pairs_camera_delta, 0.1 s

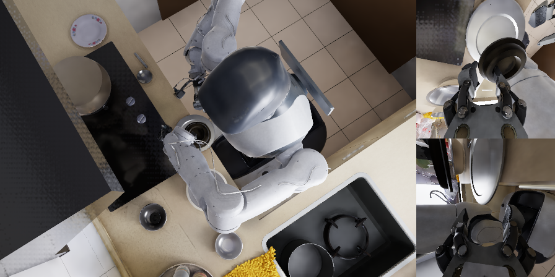R -26 -131 1428, 12 96 24, -31 -19 93, 80. L -72 18 1317, 12 1 99, 52 -85 -5, 32. Camera 1574, 0 -20 -98

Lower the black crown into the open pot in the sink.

R: position x=+0 y=+0 z=+0 rotation rx=+0.0 ry=+0.0 rz=-0.1 grip=+1 | L: position x=-1 y=-2 z=-2 rotation rx=+0.3 ry=-0.2 rz=-0.1 grip=-32
